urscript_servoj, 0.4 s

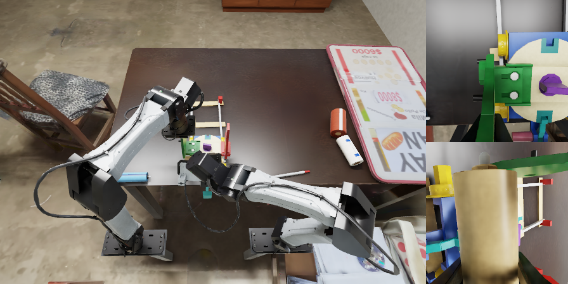R joints 62 75 51 -27 29 -44, 230 11 161, 68 26 -68, 71 -1 71, 36. L joints -30 97 94 -73 -8 -29, 320 87 197, 27 -1 -96, -1 -100 0, 8. Camera -98 -2 843, 51 -2 -86, -2 -100 2
servoj([1.0888, 1.3149, 0.8909, -0.4733, 0.5058, -0.7713]) # right
rq_move(162) # right
servoj([-0.5317, 1.6982, 1.6356, -1.2716, -0.1328, -0.5039]) # left
rq_move(234) # left

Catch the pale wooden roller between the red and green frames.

servoj([1.0207, 1.3849, 0.8649, -0.3672, 0.4723, -0.8134]) # right
rq_move(255) # right
servoj([-0.5138, 1.6984, 1.6346, -1.2728, -0.1189, -0.4601]) # left
rq_move(255) # left
